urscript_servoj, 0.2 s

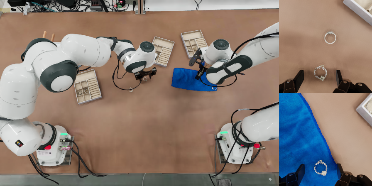R joints 8 13 8 -152 -24 167 -15, 404 -389 18, 7 -4 -100, 80 -59 8, 68. L joints -45 42 -12 -99 14 140 -80, 379 -19 13, 0 0 -100, 27 -96 0, 68. Camera -113 14 1035, 35 1 -93, -1 -100 -1
servoj([0.1407, 0.2270, 0.1359, -2.6536, -0.4165, 2.9231, -0.2598]) # right
rq_move(59) # right
servoj([-0.7794, 0.7395, -0.2072, -1.7273, 0.2498, 2.4414, -1.3918]) # left
rq_move(61) # left

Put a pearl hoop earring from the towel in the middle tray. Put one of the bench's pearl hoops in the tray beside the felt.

servoj([0.1393, 0.2214, 0.1381, -2.6605, -0.4140, 2.9203, -0.2618]) # right
rq_move(60) # right
servoj([-0.7794, 0.7395, -0.2072, -1.7273, 0.2496, 2.4414, -1.3908]) # left
rq_move(60) # left
